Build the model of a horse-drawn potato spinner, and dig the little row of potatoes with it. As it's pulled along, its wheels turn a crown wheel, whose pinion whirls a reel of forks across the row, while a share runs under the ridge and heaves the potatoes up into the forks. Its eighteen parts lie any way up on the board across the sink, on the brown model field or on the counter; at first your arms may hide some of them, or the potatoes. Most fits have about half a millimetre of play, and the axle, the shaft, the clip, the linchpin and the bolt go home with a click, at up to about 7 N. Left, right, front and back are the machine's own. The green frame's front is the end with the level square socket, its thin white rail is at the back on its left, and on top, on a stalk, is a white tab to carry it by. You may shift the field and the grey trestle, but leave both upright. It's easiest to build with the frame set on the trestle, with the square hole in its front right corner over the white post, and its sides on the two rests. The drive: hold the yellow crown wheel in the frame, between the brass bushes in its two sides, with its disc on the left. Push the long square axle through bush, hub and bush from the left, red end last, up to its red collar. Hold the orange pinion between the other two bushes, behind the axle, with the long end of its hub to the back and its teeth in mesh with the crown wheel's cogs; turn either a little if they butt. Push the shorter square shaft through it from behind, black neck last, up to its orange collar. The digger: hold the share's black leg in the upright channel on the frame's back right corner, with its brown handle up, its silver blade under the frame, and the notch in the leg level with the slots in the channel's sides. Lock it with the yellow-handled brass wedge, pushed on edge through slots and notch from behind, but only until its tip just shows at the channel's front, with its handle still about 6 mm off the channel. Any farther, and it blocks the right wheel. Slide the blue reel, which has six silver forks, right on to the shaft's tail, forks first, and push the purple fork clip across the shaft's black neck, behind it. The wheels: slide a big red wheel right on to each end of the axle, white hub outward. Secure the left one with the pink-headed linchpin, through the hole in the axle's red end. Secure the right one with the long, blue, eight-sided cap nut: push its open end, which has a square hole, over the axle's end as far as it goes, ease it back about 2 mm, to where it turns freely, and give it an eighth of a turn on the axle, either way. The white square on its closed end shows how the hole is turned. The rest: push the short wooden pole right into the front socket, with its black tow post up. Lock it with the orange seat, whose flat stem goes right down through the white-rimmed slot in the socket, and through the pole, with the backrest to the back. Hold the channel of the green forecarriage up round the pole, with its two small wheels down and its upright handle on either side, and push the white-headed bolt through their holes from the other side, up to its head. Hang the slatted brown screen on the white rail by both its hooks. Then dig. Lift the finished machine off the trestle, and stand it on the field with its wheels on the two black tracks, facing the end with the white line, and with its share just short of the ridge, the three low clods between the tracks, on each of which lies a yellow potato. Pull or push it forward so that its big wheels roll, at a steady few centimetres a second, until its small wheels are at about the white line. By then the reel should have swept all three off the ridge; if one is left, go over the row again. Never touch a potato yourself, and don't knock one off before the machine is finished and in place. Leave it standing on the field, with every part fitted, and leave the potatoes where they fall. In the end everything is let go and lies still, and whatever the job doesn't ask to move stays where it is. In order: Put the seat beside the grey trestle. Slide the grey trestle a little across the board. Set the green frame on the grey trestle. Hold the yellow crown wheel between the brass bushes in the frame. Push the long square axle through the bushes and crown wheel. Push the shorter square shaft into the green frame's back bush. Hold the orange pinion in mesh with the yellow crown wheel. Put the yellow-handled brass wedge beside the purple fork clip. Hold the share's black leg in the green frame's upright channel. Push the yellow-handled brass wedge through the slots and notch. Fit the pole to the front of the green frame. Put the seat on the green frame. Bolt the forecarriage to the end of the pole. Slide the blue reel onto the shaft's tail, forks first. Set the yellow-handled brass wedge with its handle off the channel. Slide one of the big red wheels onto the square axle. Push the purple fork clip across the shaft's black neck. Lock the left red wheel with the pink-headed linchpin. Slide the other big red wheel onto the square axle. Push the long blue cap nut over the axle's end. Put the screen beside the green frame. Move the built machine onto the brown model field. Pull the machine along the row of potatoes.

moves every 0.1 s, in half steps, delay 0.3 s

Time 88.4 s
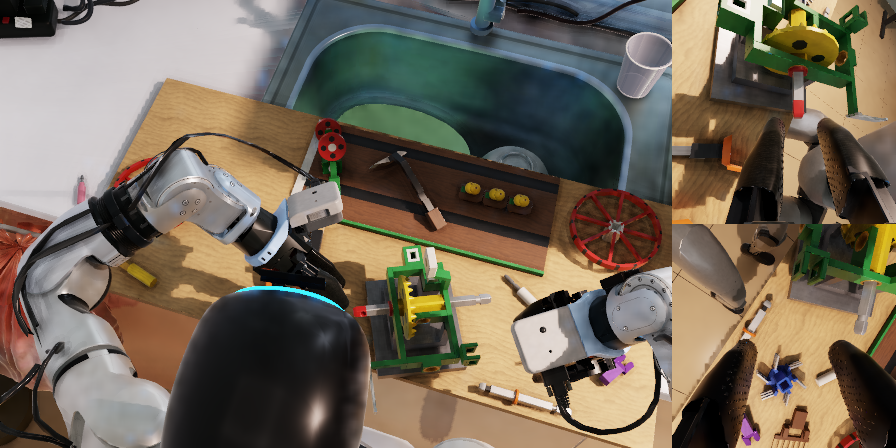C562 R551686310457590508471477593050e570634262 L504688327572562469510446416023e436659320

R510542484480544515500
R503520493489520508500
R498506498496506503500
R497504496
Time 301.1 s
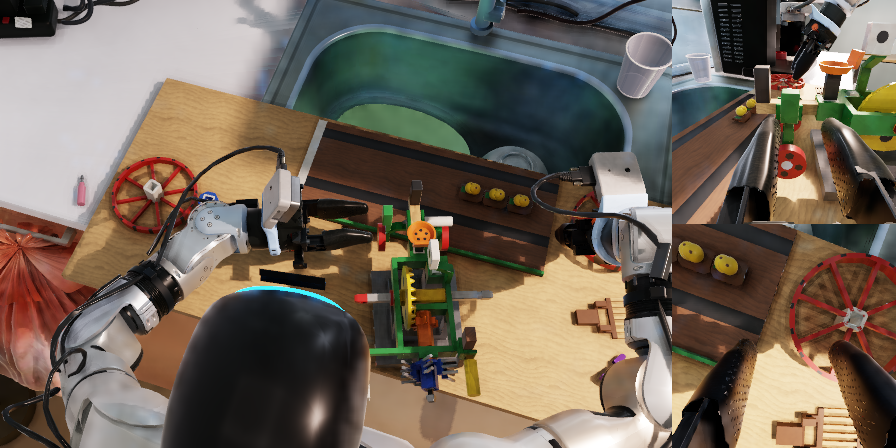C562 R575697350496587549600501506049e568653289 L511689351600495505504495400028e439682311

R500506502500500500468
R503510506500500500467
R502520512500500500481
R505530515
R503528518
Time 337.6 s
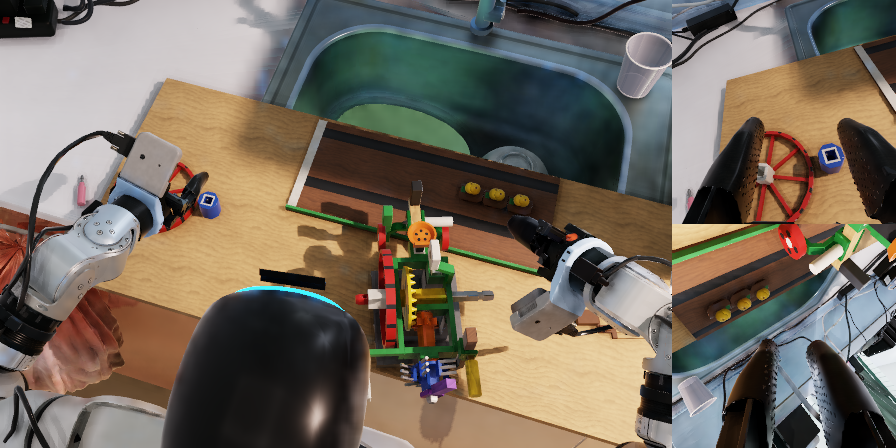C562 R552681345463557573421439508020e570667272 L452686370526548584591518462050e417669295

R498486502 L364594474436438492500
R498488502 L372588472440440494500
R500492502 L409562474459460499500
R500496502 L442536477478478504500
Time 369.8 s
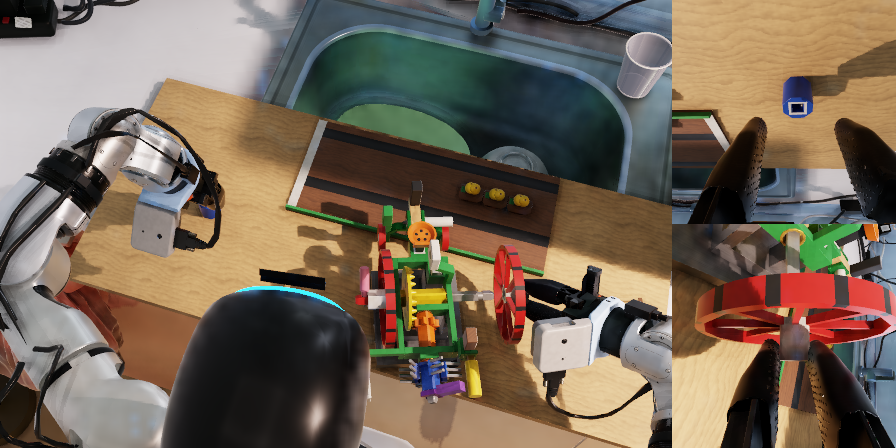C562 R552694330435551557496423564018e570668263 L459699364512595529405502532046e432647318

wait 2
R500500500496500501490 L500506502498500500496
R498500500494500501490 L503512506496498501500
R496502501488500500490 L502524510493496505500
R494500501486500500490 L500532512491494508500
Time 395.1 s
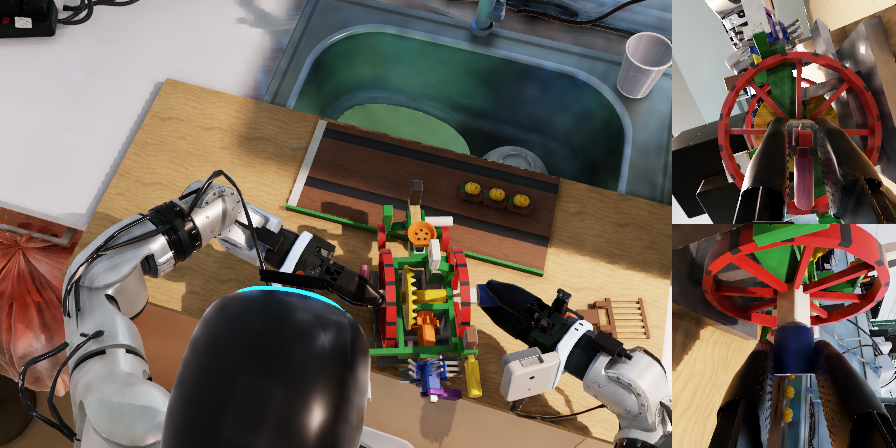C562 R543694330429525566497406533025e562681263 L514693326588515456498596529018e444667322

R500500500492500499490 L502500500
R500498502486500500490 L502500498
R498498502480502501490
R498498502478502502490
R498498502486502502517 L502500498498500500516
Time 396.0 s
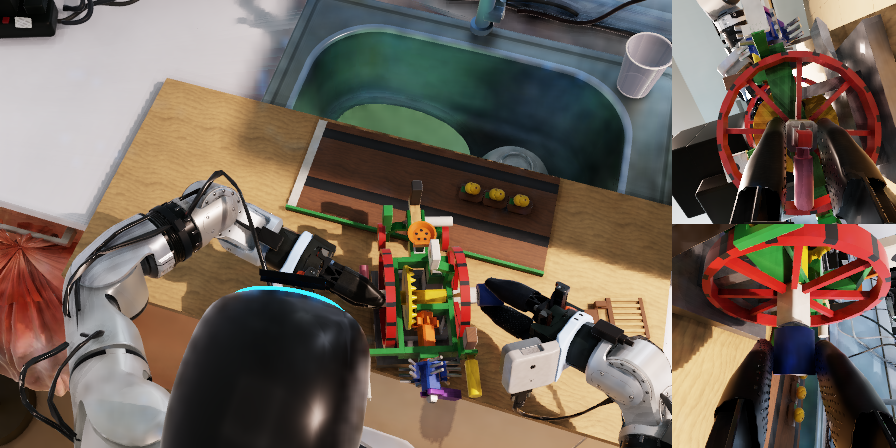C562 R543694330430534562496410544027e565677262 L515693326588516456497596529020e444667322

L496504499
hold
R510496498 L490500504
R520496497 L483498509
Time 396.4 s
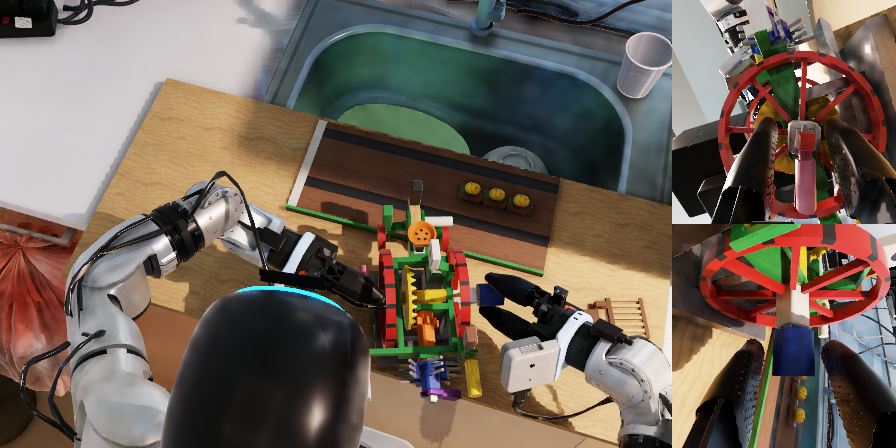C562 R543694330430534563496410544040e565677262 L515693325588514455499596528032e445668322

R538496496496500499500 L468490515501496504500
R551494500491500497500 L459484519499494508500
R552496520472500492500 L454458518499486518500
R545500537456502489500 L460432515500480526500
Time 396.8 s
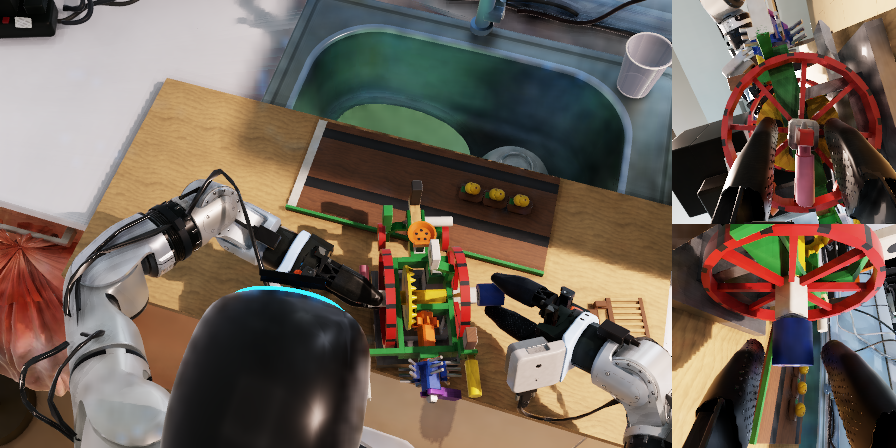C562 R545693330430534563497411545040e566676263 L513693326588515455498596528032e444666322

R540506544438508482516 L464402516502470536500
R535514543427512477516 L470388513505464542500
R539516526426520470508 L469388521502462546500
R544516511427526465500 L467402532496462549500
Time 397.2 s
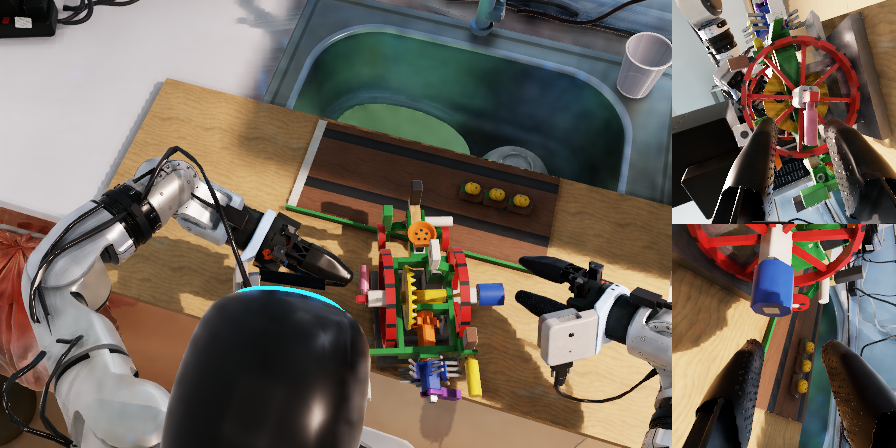C562 R554691334433549555490420559044e570668271 L504686331589530467479593530032e436658320

R555520489433530460500 L465420546487464547500
R564518481440530455500 L459432557483464545500
R581526462446532452500e502456512 L470464541486476527500
R592528453451532451500e503460506 L483486521489486510500
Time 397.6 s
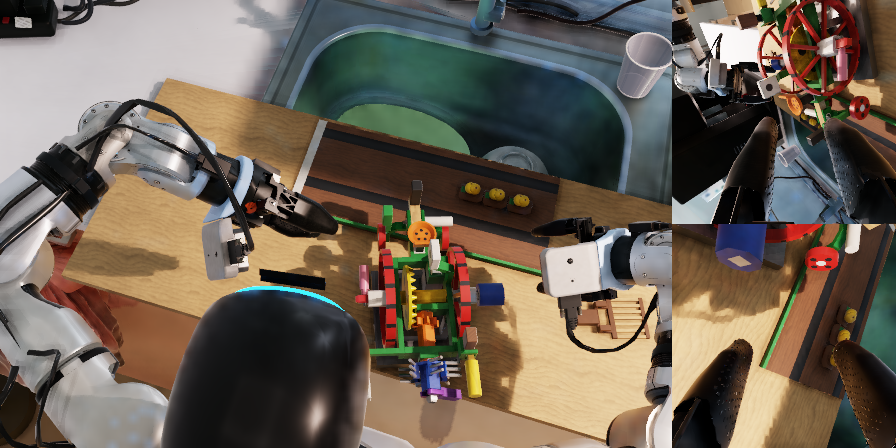C562 R560692339449579534486454587055e570659281 L498666337580559489446579529032e431640316

R594532444454530455500 L491502508494494501500
R587532447459526458500 L499500506
R562516468475518472500 L501496506
R532504487490510486500 L501498506
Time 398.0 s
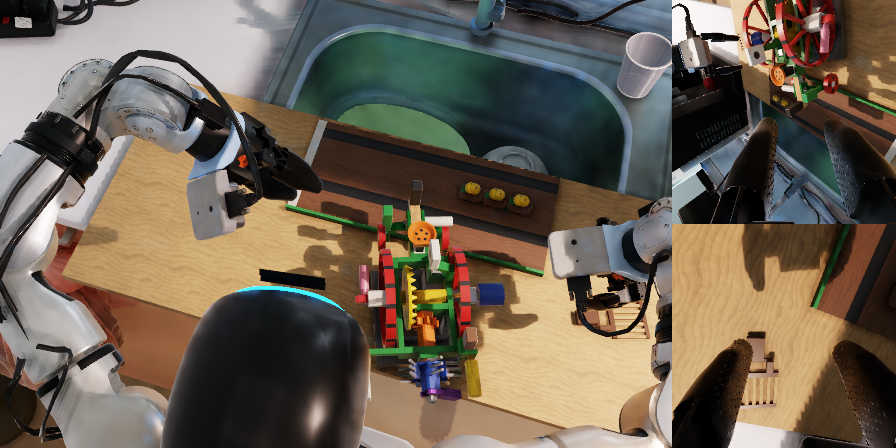C562 R571695334475596515493483598055e571653283 L494660342571571494431570518032e436632316

R512496500499504494500 L500498502
R507494505
R507494505
R507494505
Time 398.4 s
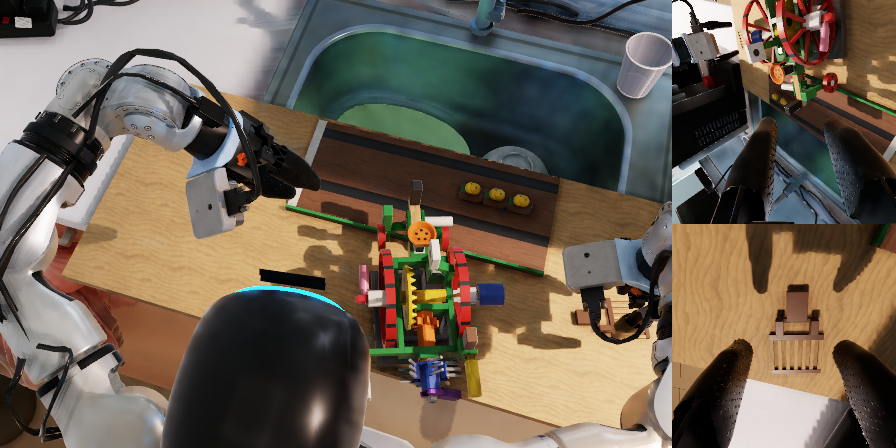C562 R581699326492600498502502600055e570652284 L494660343571570494431571516032e436633316

R505496503
R502498502
hold
hold
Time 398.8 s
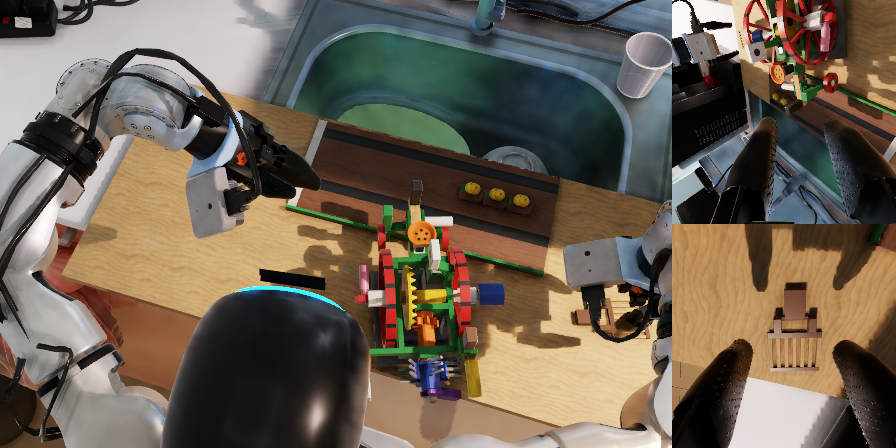C562 R581699327493600499502501600055e570652284 L494660343571570494431571516032e436633316

R500504502500500498500
R500512502499498496500
R499526504501496494500
R497536505501494492500
R498530502499496494500
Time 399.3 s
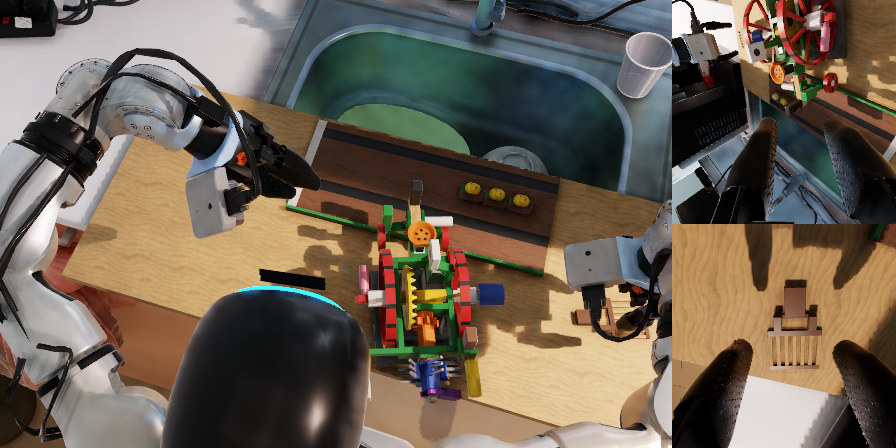C562 R582699327494600499503502600055e570652284 L494660343571570494431571516032e436633316

R498526500e500496502
R500526498500500498500e500494502
R499526496
R499522496500500498500
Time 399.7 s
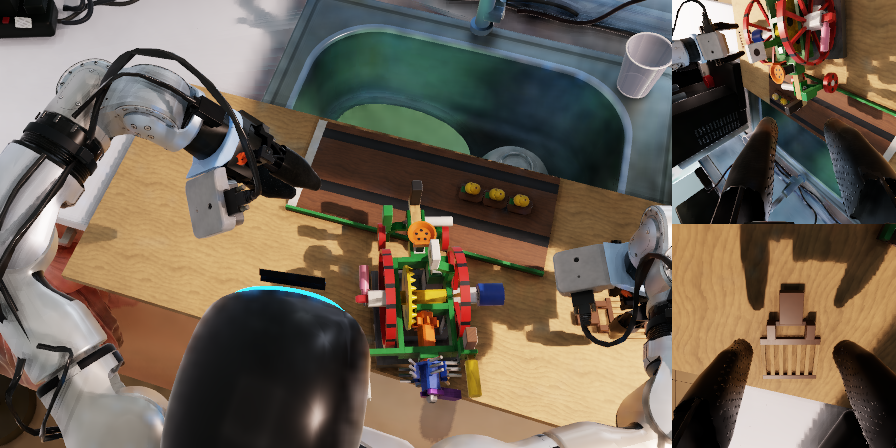C562 R582703328498600499500501600055e570653284 L494660343571570494431571516032e436633316

R500518498
R499520496
R500522498
R499520496
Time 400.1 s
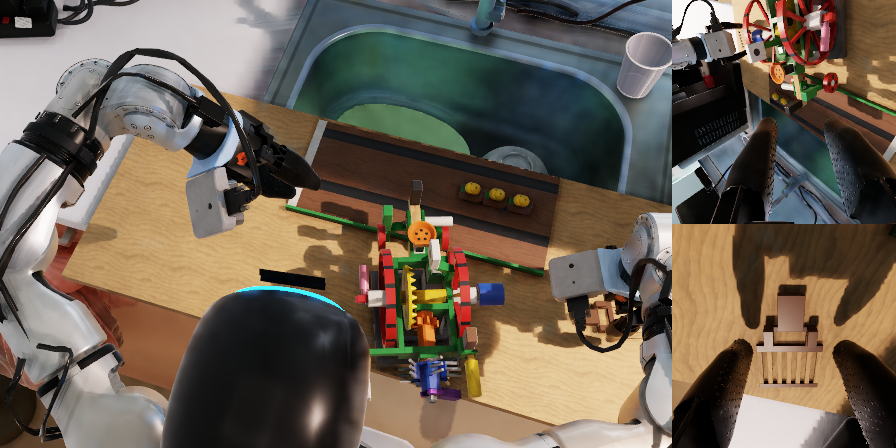C562 R582707328499600500500500600055e570653285 L494660343571570494431571516032e436633316

R501514496498500500460
R501508496498500500460
R501506496498500500460
R499504496498500500464
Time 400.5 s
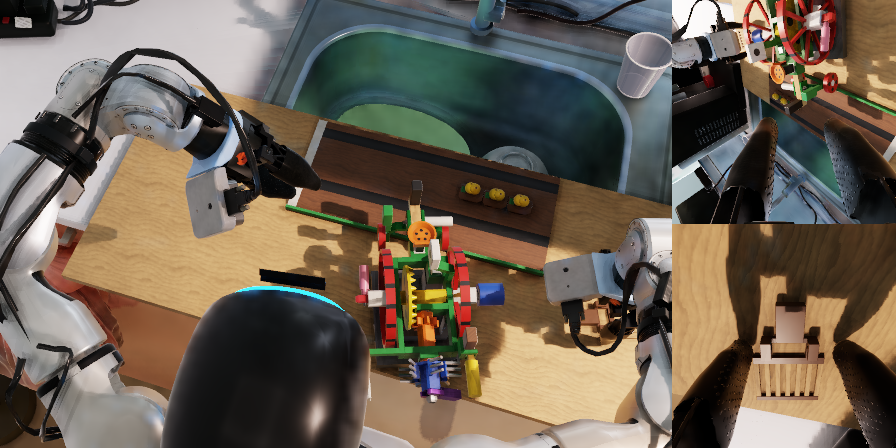C562 R581709328499600500499500600048e570654285 L494660343571570494431571516032e436633316

R499504496498500500464
R499504496498500500464
R500504498
R500504498
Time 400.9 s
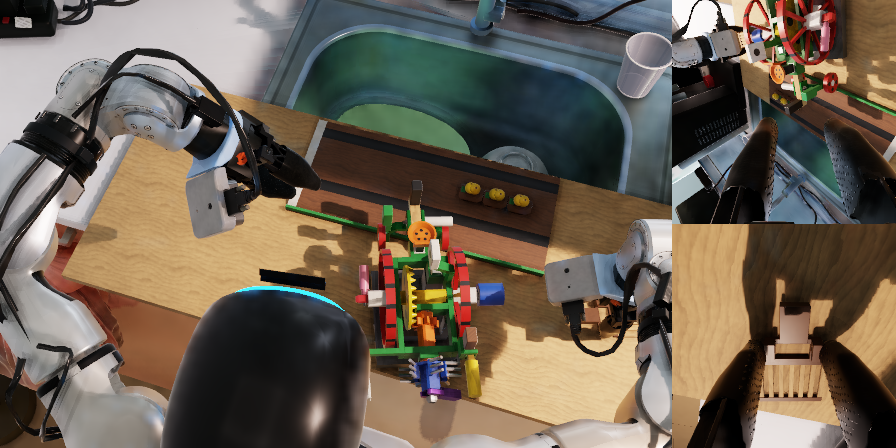C562 R581710328499600500500500600037e570654285 L494660343571570494431571516032e436633316

R500504498
R499504496
R500504498
R500504498
R500504498
R500504498
R500504498
R500504498
R502492498
R502482498
R500456500
R501430504504500499490
R473416521512496502490
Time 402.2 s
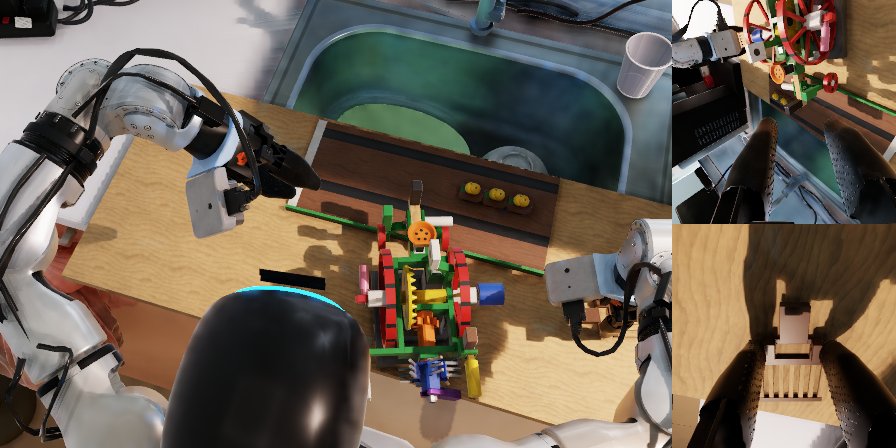C562 R581710328499600499499501600037e570654285 L494660343571570494431571516032e436633316

R446416531517492505490
R414418544521486507490
R397418549524484508490e495462507
R387420553526482508490e490464516
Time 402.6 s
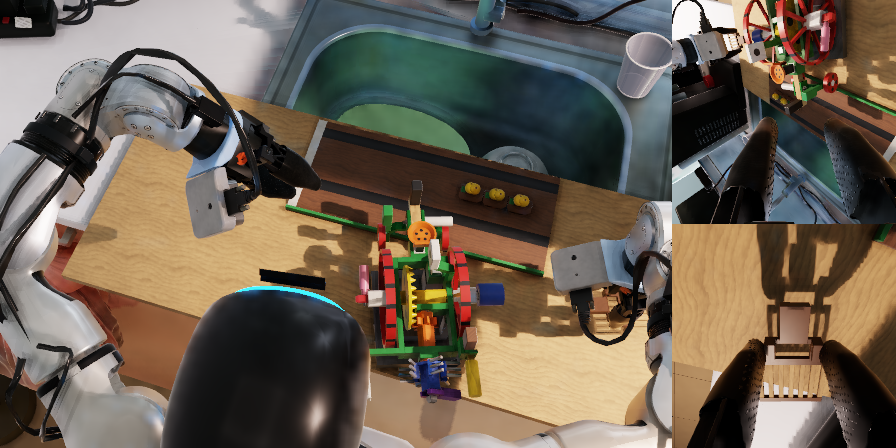C562 R580699329500600501498499600037e570649284 L494660343571570494431571516032e436633316

R388428547524484508490
R385438541516482514490
R381434542515480518490
R379432538509478529490
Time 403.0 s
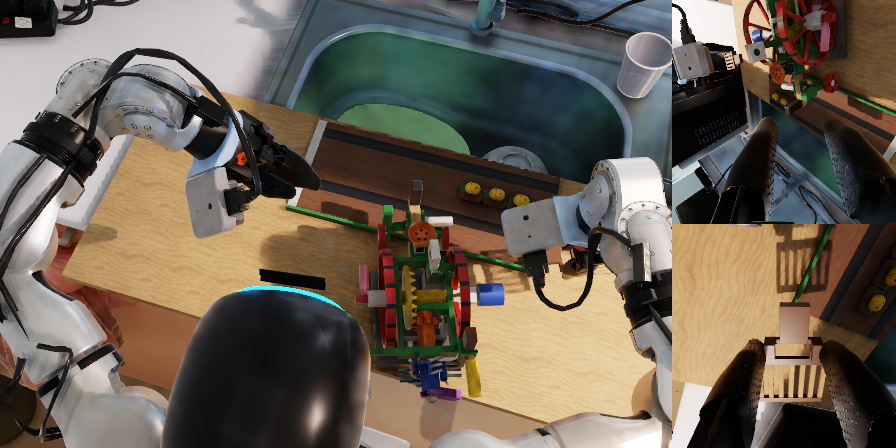C562 R562685338496599515487485598037e569644286 L494660343571570494431571516032e436633316

R376434535504476536490
R375438531501476540490e458476552
R375440527499476543490e455474546
R380460508502482548490
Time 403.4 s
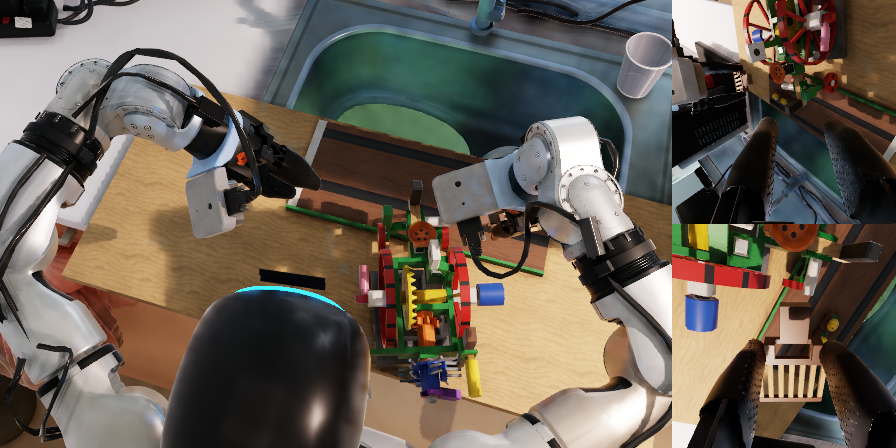C562 R541676346481596519476477594037e564642295 L494660343571570494431571516032e436633316

R381480489505484554490
R390486473509490555490
R391486463513492557490
R429484473512496539490
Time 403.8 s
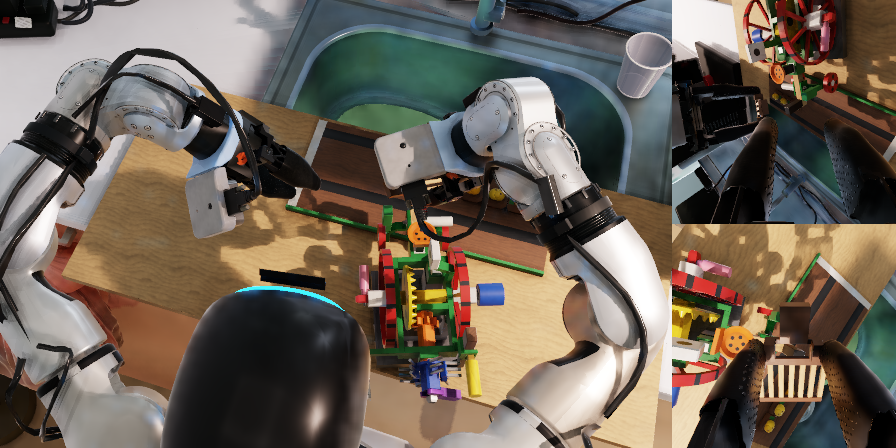C562 R519669349455588515471470591037e558641302 L494660343571570494431571516032e436633316

R466478487509498519490
R490476500507498507490
R496482501
R496482501505498503490
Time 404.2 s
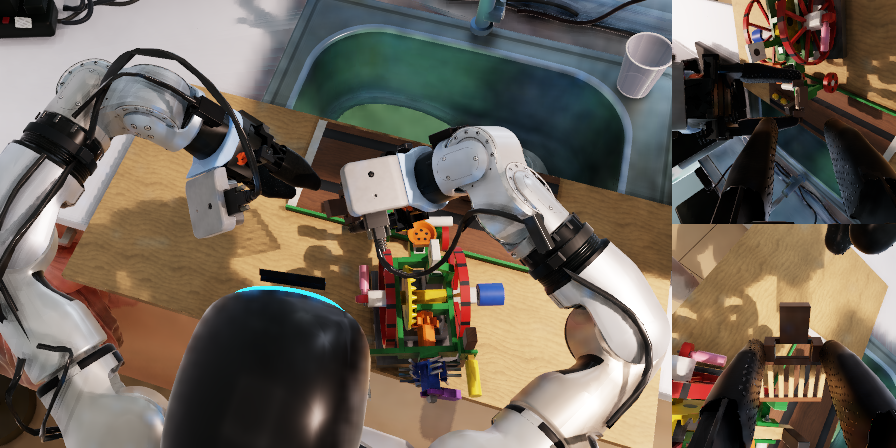C562 R504671344433573515477461589037e560647301 L494660343571570494431571516032e436633316

R496484501
R496488501
R498492500
R498496500
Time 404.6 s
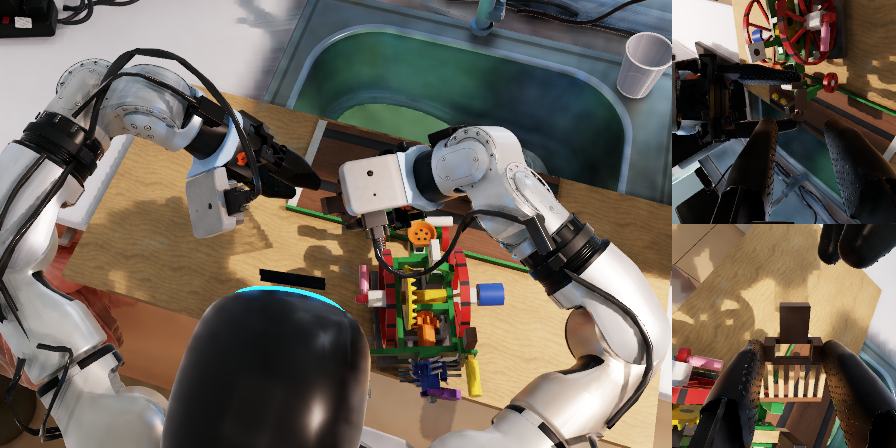C562 R503669344432571516478459589037e560646301 L494660343571570494431571516032e436633316

hold
hold
hold
hold
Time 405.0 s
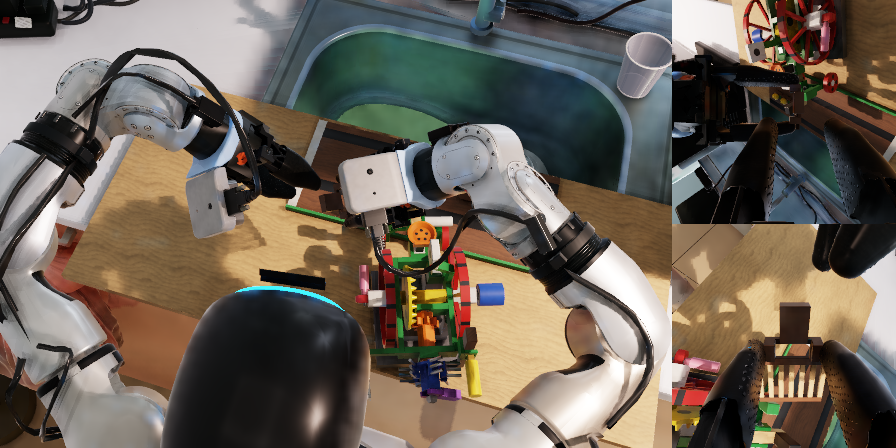C562 R503668345431571517478458588037e560646301 L494660343571570494431571516032e436633316

L504504501500500500496
L508510501
L518520501
L524524500502502500500
L520518501
L516514501
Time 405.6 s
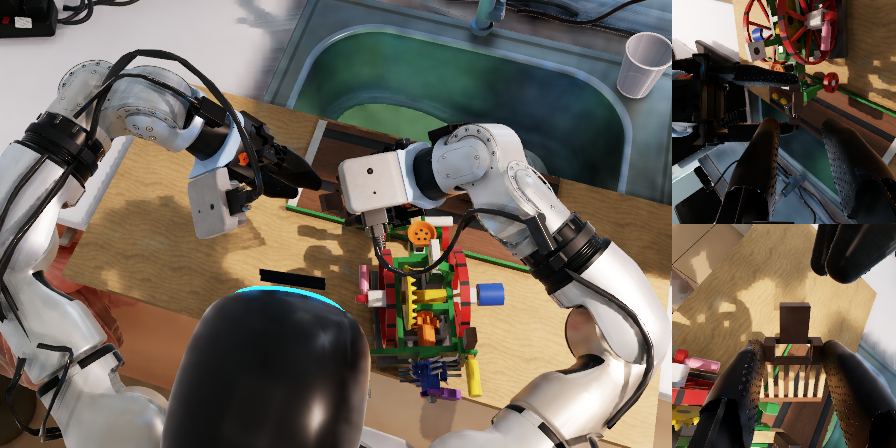C562 R503668345431571517478458588037e560646301 L494660343571570494432571515029e436633316

L516514501
L516516499
L514512500
L512510500
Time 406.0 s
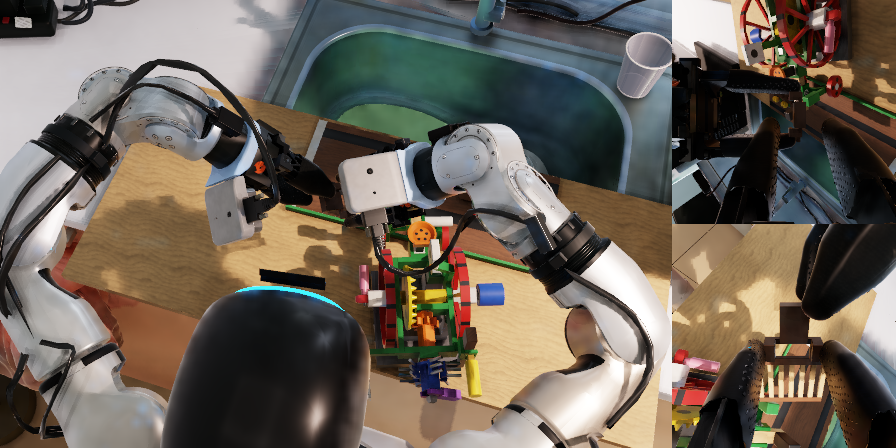C562 R503668345431571517478458588037e560646301 L498664343572570494432571516029e437634317

L514510500
L514512498
L512510498
L506506499502500500472
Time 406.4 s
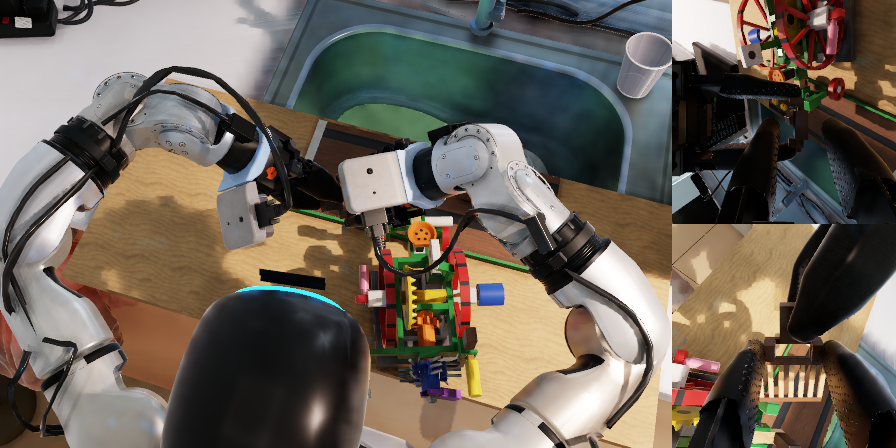C562 R503668345431571517478458588037e560646301 L500666343572570494432571516029e437635318

L504502499502500500472
L502500500502502500487
L500498500502500500494
L500498502502500500494
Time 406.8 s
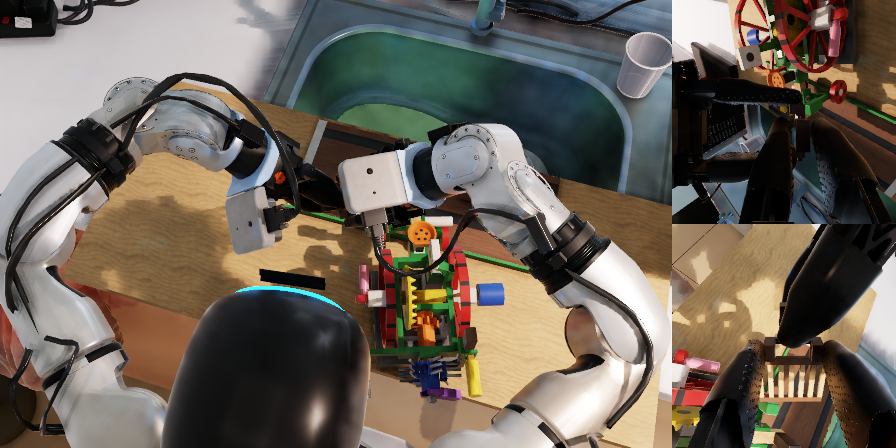C562 R503668345431571517478458588037e560646301 L502668343571570494432571516011e438635319

L500498500502500500494
hold
hold
hold
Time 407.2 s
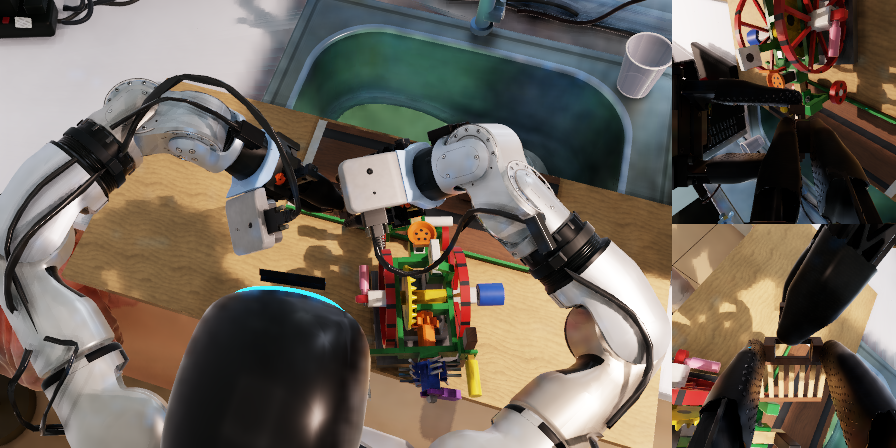C562 R503668345431571517478458588037e560646301 L502668343572570494432571516008e438635318

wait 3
R500500500500502500516
R500500500500502500516
R500500500500500500512
hold
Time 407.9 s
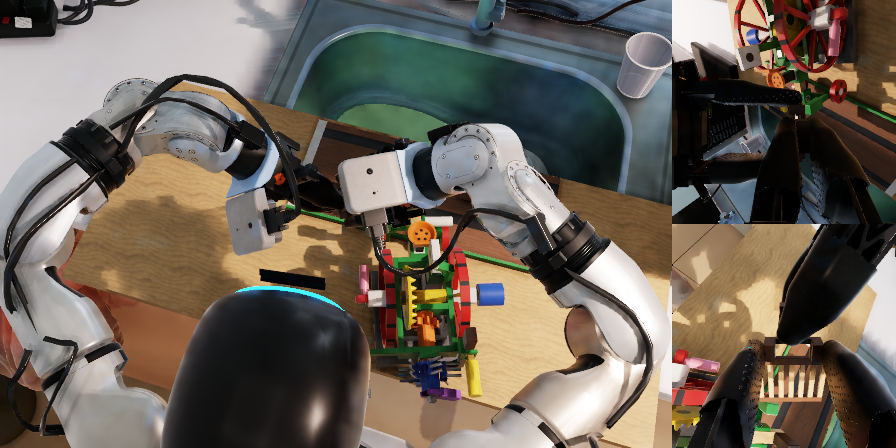C562 R503668345431571517478457588037e560646301 L502668343572570494432571516008e437635318

hold
hold
hold
R508492499
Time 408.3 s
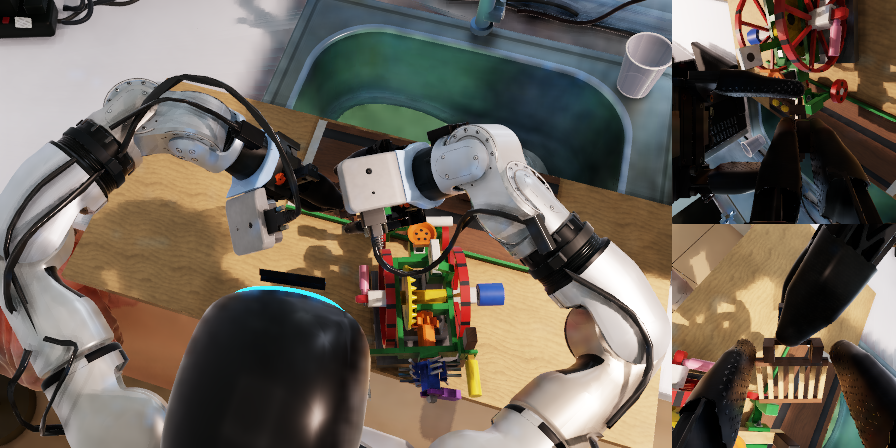C562 R503668345431571517478457588051e560646301 L502668343572570495432571517008e437635318

R516486497
R536474500506498501500
R553468503514496502500
R581474513531490501500 L491508497499498504494
R599486522544486499500 L483514495495494509494
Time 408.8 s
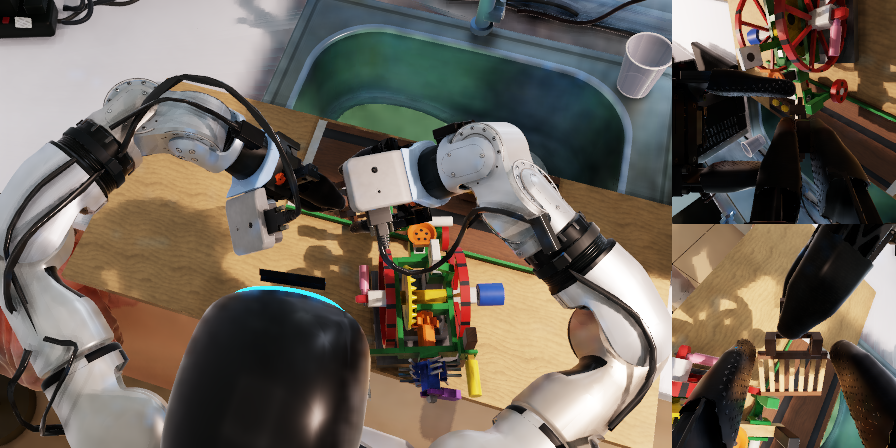C562 R505667344432571517478457588051e561646299 L502668343572570495432571517008e437635318

R616506528547488488500 L459536484488484524494
R622520527543494479500 L441552473481474535494
R625542520531504469500 L444560452471474547494
R626556516522512462500 L459564434464478553494
